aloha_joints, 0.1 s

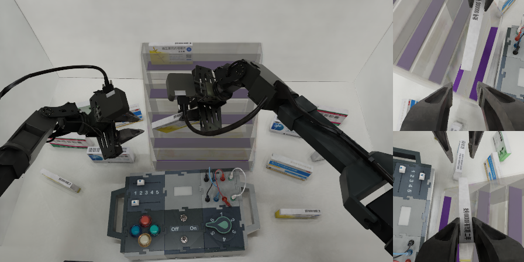R joints 30 15 -3 34 58 -86, 383 50 290, 6 62 -78, 96 17 21, 12. L joints 0 -8 36 -59 50 111, 364 164 264, 38 -65 -66, -92 -33 -21, 26. Camera 14 7 862, 49 2 -87, 3 -100 0
[0.008, -0.144, 0.625, -1.027, 0.880, 1.931, 0.39, 0.521, 0.257, -0.052, 0.596, 1.015, -1.505, 0.18]

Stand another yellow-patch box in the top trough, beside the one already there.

[-0.070, -0.175, 0.640, -0.936, 0.724, 1.666, 0.41, 0.412, 0.294, -0.158, 0.706, 1.143, -1.585, 0.10]
